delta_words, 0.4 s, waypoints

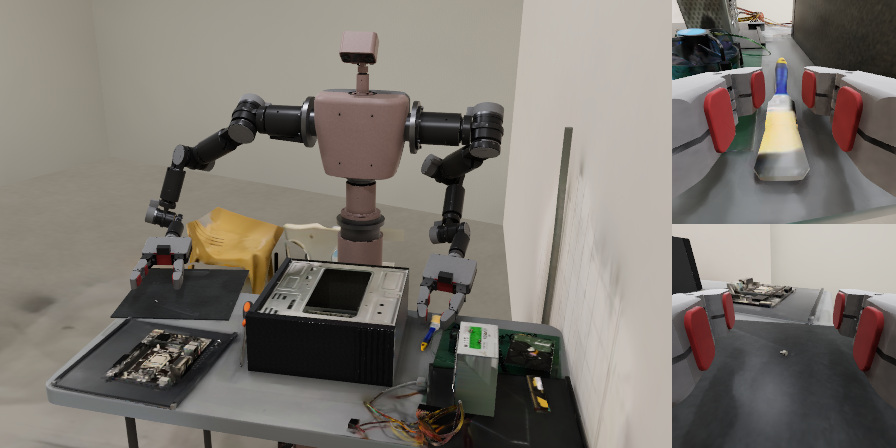R -542 844 1798, 4 11 -99, -100 0 -4, 106. L 269 884 1633, -35 31 -88, -93 0 37, 45. Camera 912, 0 34 94, 100 0 0

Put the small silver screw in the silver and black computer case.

R right 0 tipaway 0 close 1 L left 4 up 22 away 2 open 7
